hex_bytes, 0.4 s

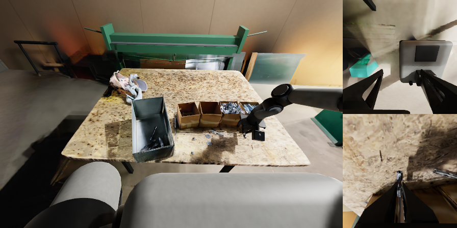R 387 516 377, 0 100 1, -98 0 21, 11. L -174 905 103, 0 99 14, 100 0 1, 89. Base. Camera 564, 0 71 70, 100 0 0

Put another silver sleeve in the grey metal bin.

81A80080280E8117FAFFF800800800800800800029800800800
